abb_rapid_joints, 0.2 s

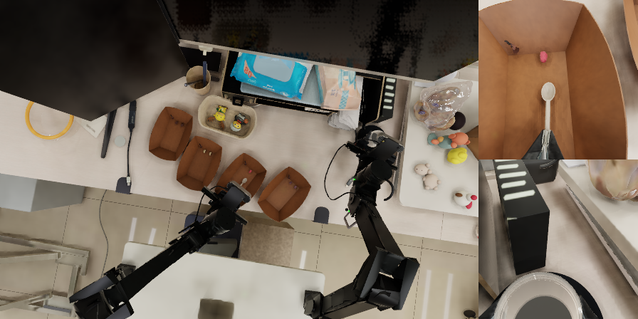R joints -11 124 63 38 9 4, 545 -433 48, 86 -33 -40, -35 -94 1, 49. L joints -49 106 50 11 -14 -13, 312 -11 27, 60 -36 -71, -52 -85 0, 3. Camera 361 -15 938, 6 1 -100, 14 -99 0
T_ROB_R: MoveAbsJ [-11.3,123.7,62.6,38.5,9.1,3.8], vmax, fine, tool0;
T_ROB_R: g_MoveTo 49.5;
T_ROB_L: MoveAbsJ [-49.5,106.4,49.6,11.4,-14.2,-12.9], vmax, fine, tool0;
T_ROB_L: g_MoveTo 2.6;

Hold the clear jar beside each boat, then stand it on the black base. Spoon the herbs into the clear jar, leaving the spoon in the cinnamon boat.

T_ROB_R: g_MoveTo 8.0;
T_ROB_L: MoveAbsJ [-49.5,106.4,49.6,11.5,-14.2,-12.9], vmax, fine, tool0;
T_ROB_L: g_MoveTo 0.0;
